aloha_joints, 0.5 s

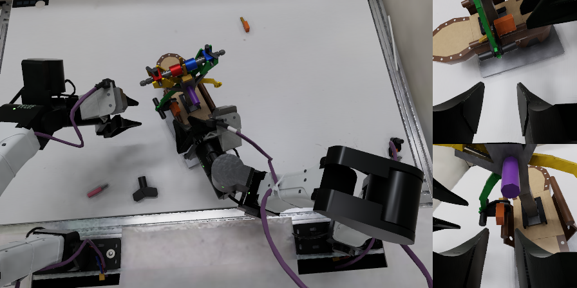R joints 66 98 30 68 44 24, 263 29 144, 92 38 1, 35 -84 -41, 33. L joints -8 78 50 -26 56 62, 291 139 147, 21 -87 -45, -97 -13 -21, 44. Camera -30 -28 804, 33 -1 -94, -7 -100 -1
[-0.137, 1.364, 0.875, -0.452, 0.976, 1.085, 0.51, 1.159, 1.707, 0.527, 1.194, 0.767, 0.415, 0.39]

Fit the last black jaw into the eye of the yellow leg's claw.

[-0.137, 1.364, 0.875, -0.452, 0.976, 1.085, 0.51, 1.236, 1.517, 0.494, 1.001, 0.855, 0.412, 0.40]
